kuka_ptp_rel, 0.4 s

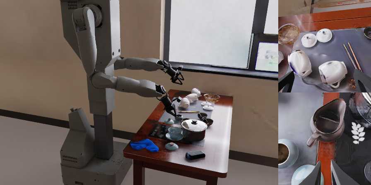R joints -12 -11 32 72 -40 -37 -29, 615 -79 86, 56 3 -82, 4 -100 -1, 15. L joints -5 9 -1 -97 1 41 0, 603 285 231, 78 7 -62, -2 -99 -15, 89. Torso joints -152. Base. Camera 882 -1813 892, -28 90 -34, 95 30 0

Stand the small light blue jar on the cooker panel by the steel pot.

R: PTP_REL {A1 0.00, A2 0.00, A3 0.02, A4 0.00, A5 0.00, A6 0.00, A7 -0.07}
R: GRIP(6.4)
